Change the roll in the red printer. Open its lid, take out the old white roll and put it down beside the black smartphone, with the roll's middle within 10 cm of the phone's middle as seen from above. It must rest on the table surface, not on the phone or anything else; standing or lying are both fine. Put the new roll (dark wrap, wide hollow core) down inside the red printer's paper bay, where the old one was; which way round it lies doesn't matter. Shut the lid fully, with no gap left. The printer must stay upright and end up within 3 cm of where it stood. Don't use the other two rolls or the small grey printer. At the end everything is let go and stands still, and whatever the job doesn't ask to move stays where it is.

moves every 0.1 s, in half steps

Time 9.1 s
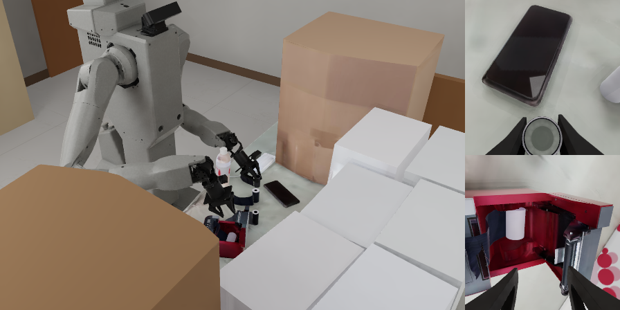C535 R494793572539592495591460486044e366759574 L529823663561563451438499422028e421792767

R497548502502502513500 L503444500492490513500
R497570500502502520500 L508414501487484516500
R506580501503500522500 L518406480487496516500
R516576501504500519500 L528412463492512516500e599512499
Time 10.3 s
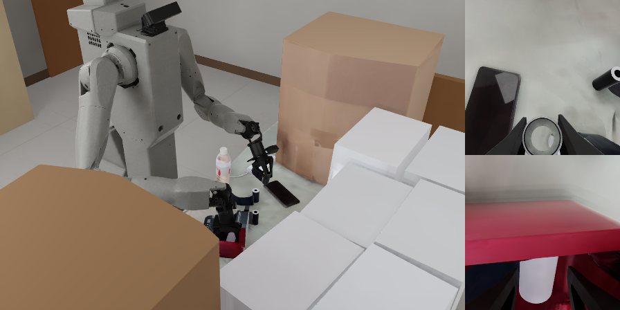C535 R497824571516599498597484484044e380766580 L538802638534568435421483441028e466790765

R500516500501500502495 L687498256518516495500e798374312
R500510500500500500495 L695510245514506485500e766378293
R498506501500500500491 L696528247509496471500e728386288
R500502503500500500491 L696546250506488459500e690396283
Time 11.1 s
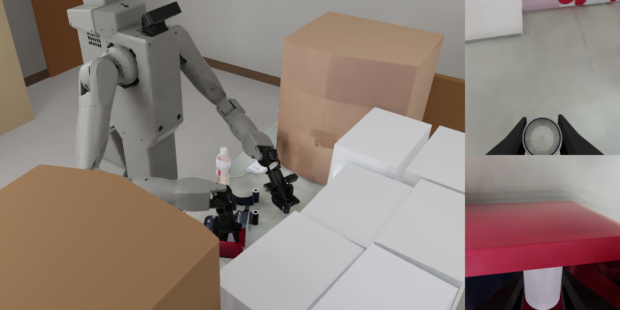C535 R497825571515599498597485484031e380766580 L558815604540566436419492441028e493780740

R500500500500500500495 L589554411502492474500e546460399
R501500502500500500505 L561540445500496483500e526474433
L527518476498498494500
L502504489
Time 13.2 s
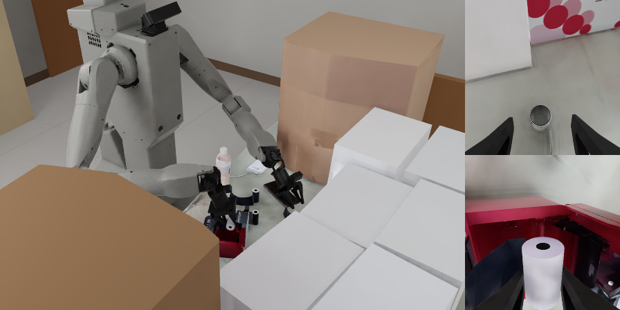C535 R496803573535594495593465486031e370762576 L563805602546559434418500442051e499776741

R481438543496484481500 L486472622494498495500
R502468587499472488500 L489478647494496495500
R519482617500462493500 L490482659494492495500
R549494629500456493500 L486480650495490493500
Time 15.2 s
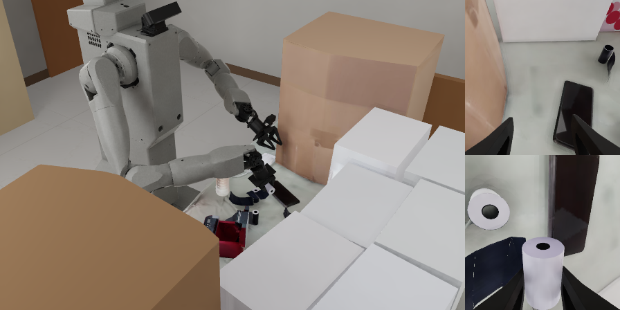C535 R538811634535591521580459544031e413771597 L550787676567545441434500425051e477761811

R527512510496500505500 L497502507
R511504492 L500498503
R504502488
R499500491
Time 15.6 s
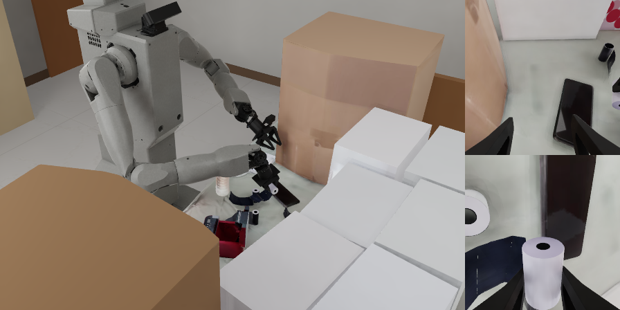C535 R541813635534592520581461544031e417771600 L549787677567546441434500425051e477761811

R499498491
R498498494
R499498496
hold
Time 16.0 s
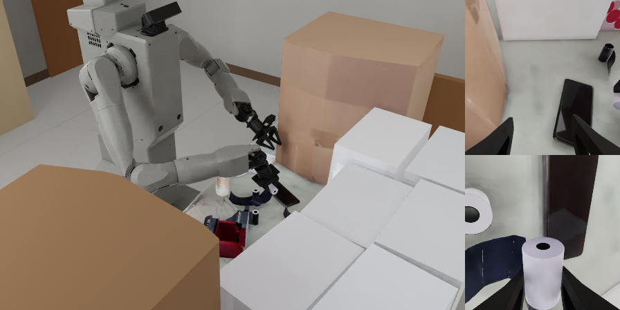C535 R541813634533592520581461545031e417771600 L550787677567546441434500425051e477760812

hold
hold
hold
hold
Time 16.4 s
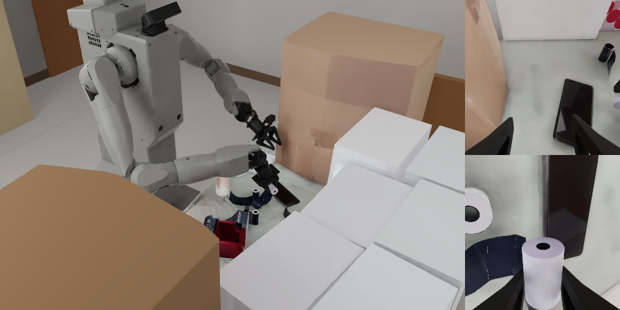C535 R541813634534592520581461545031e417771600 L550787677567546441434500425051e477760812

hold
hold
hold
hold
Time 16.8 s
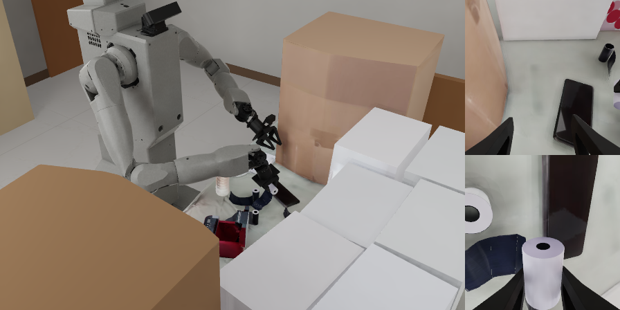C535 R541813634534592520581461545031e417771600 L550787677567546441434500425051e477760812

hold
hold
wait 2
R502516499
R500530497
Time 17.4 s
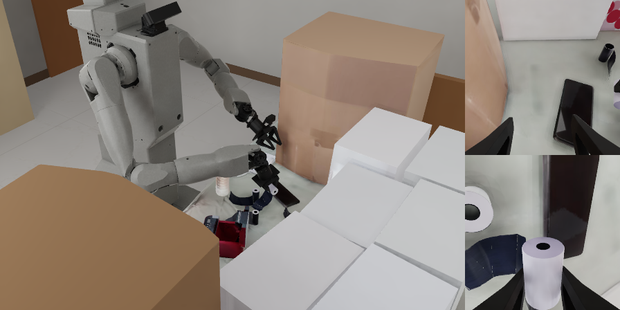C535 R541813634534592520580461545031e417771600 L550787677567546441434500425051e477760812

R499552498500502500500
R498566501501504502500
R496560505
R495548506
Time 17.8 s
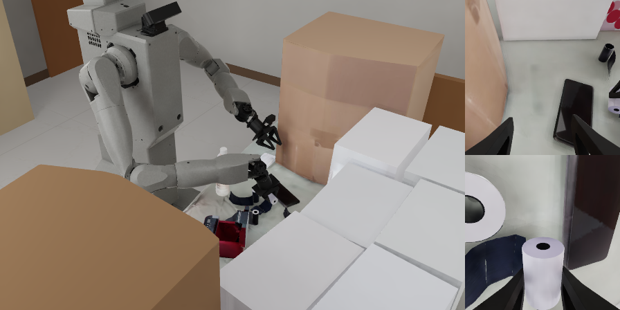C535 R541824631534592518582462543031e416772601 L550787677567546441434500425051e477760812

R501530512
R500528510
R500526507
R499526506
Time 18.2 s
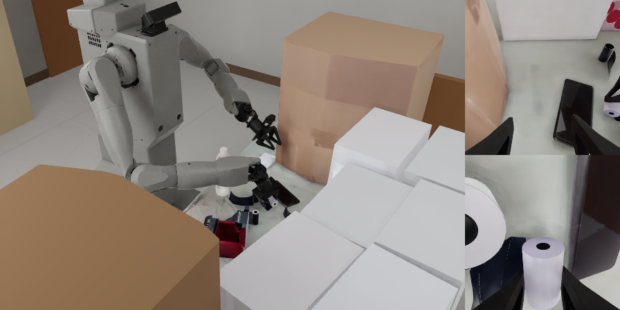C535 R541827631534592518582461543031e416773602 L550787677567546441434500425051e477760812

R499516508500500500516
R496510508500500500516
R497506507500500500511
R497506507
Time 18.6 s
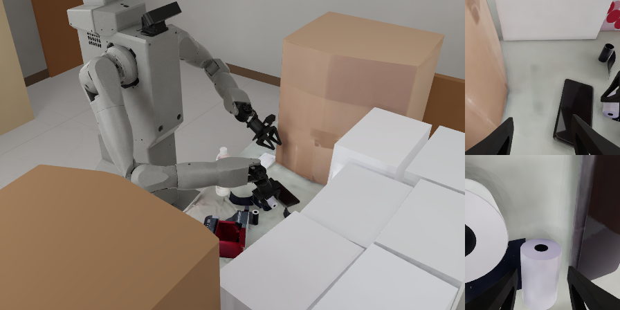C535 R541829632534592518581461543045e416773603 L550787677567546441434500425051e477760812

R497506507
R497506507
R499506506
R499504506
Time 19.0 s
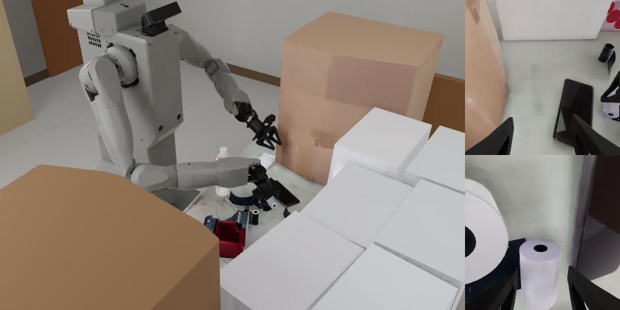C535 R541829632534592518581461543045e416773603 L550787677567546441434500425051e477760812

R499502506
R498502504
hold
hold
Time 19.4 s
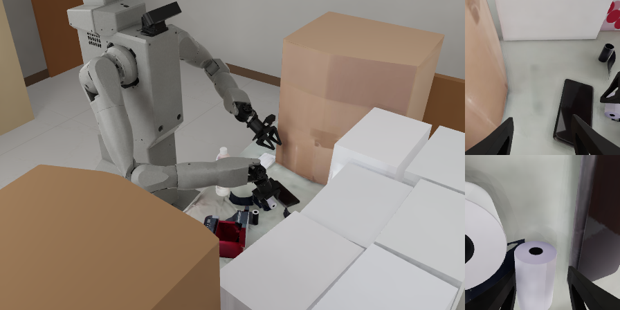C535 R541829632534592518581461543045e416773603 L550787677567546441434500425051e477760812

R494490499
R490478497
R485452489503502500500
R482430478503504498500
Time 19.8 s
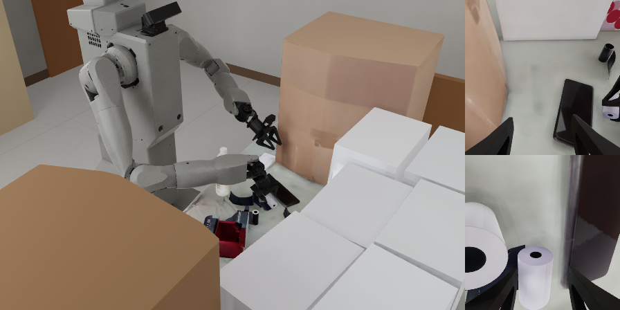C535 R539824635534592520581461543045e414774602 L550787677567546441434500425051e477760812

R492422457515514490500
R503428452527522483500
R518438446540532477500
R519454450547536477500
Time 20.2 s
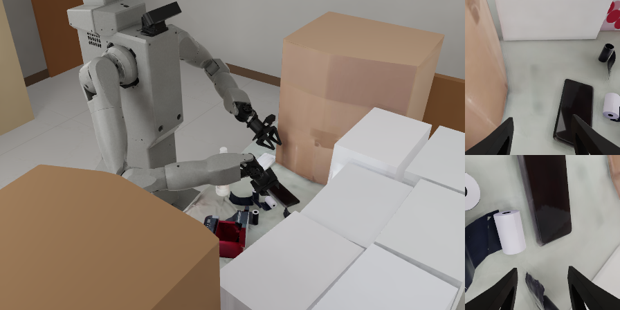C535 R542808626550580533580442518045e407775599 L550787677567546441434500425051e477760812

R521462453550540477500
R522464455551542479500
R523472457549546483506
R523482459548548488506
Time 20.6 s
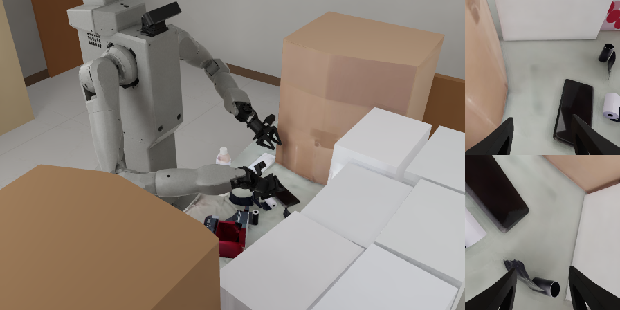C535 R547801615572558537569433472049e400780604 L550787677567546441434500425051e477760812

R525496473547550497507
R524504476547552501500
R524512476545554508506
R523520474542554512505
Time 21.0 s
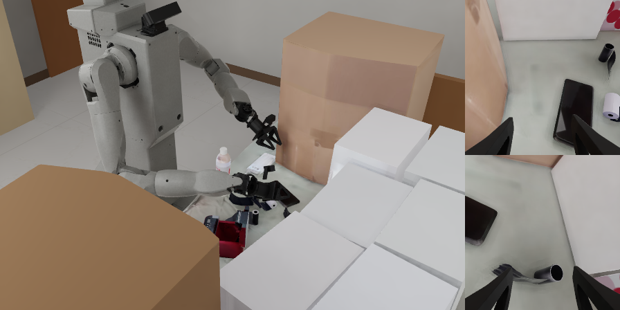C535 R551801609582550526553447434054e400786616 L550787677567546441434500425051e477760812

R523524477542554514506
R523524477542554514500
R524522478543554516506
R525522480542554514500
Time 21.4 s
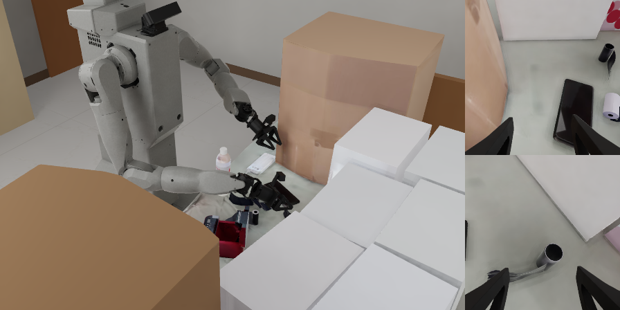C535 R555808601583556506521478405062e407789633 L550787677567546441434500425051e477760812

R523518484538546512505
R522514489534540510500
R515508494523526506500
R513502494514518502500e519494509
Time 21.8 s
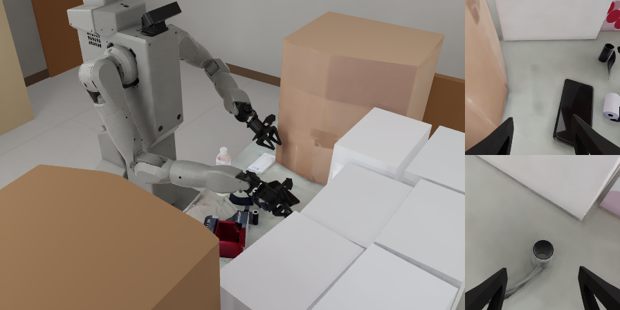C535 R558811600580561497497499400064e416787645 L550787677567546441434500425051e477760812

R508498501508506501500e506496491
R498500484
R497494475
R500492483
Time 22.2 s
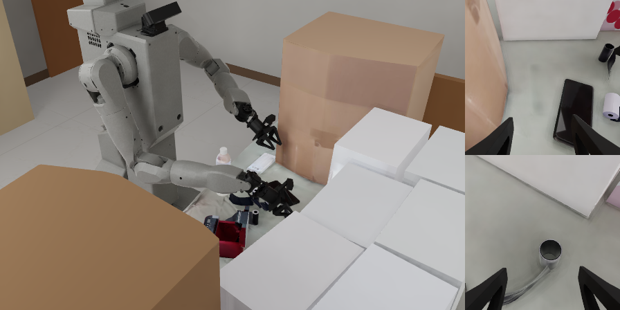C535 R559812601579562498496502400064e416787644 L550787677567546441434500425051e477760812

R500492490
R500496493
R498500494
R499500496
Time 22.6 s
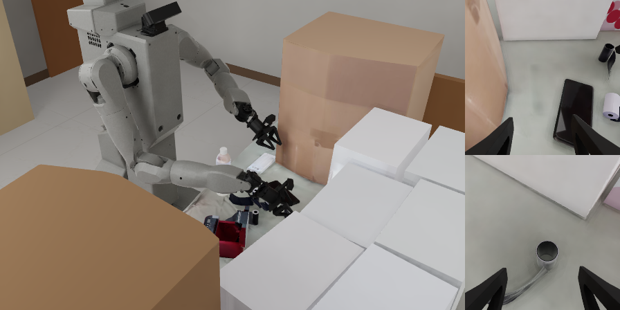C535 R559812600579561497496501400064e416787644 L550787677567546441434500425051e477760812

hold
hold
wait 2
R507510500
R514520500
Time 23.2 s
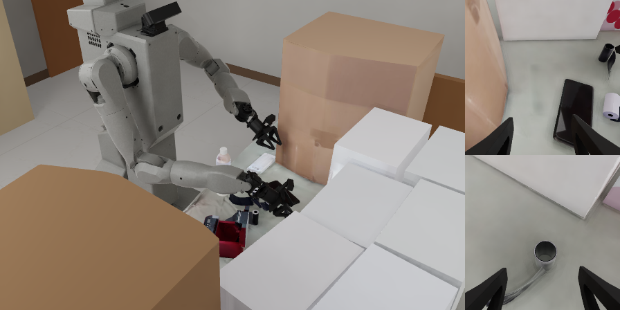C535 R559813599579562497496501400064e417787643 L550787677567546441434500425051e477760812

R523534498
R530542498e518488480
R530536501e518488477
R527526503
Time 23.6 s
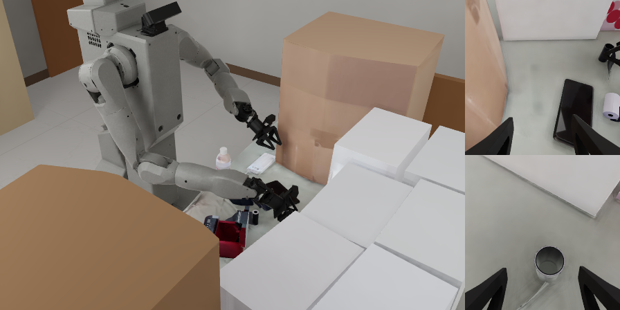C535 R564821600578562498496501400064e420785641 L550787677567546441434500425051e477760812

R520520493
R522518497
R519518499e511490480
R514522500e507492475
